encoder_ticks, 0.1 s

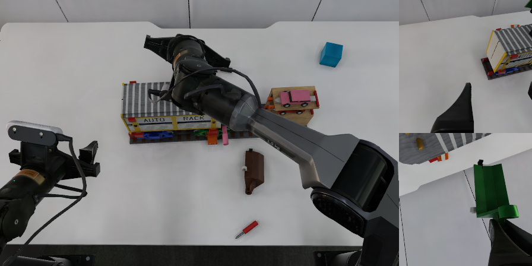R joints 52 117 -103 -55 50 -87, 443 29 294, 82 7 -57, 13 95 29, 7. L joints -9 46 -21 -7 18 8, 244 260 235, 75 -15 -64, -19 -98 1, 77. Camera 11 5 845, 38 0 -92, -2 -100 -1
2636,3378,881,1427,2613,1057,7,1946,2574,1814,1966,2256,2139,77

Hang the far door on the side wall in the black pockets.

2602,3397,934,1408,2660,987,0,1946,2574,1814,1966,2256,2139,78
